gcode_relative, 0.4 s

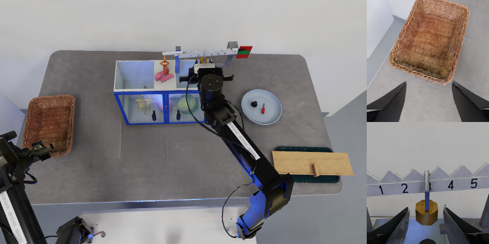R 524 -134 365, 99 1 -16, 1 -100 1, 40. L 254 435 251, 57 26 -78, 42 -91 0, 53. Camera 7 -18 1002, 42 -6 -91, -3 -100 5

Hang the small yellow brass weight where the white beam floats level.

T1 G91 G1 X0.0 Y0.0 Z-0.8 A0.0 B0.0 C0.0 S35.9
T2 G91 G1 X0.0 Y0.0 Z0.0 A0.0 B0.0 C0.0 S52.7
